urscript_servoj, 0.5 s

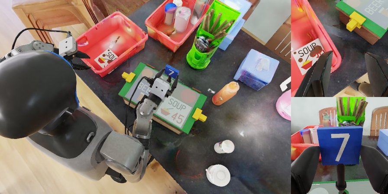R joints -1 -8 13 -30 7 15 -22, 318 -144 197, 99 -10 4, -10 -99 -6, 50. L joints 9 74 22 -35 -55 42 -39, 228 155 200, 44 -65 -62, -82 -57 2, 40. Camera -4 -202 809, 31 15 -94, 43 -90 -1
servoj([-0.0198, -0.1434, 0.2204, -0.5315, 0.1208, 0.2620, -0.3923]) # right
rq_move(99) # right
servoj([0.1568, 1.2865, 0.3856, -0.6048, -0.9582, 0.7329, -0.6723]) # left
rq_move(131) # left

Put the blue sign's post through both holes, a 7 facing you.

servoj([-0.0019, -0.1443, 0.2243, -0.4103, 0.1024, 0.1334, -0.3770]) # right
rq_move(135) # right
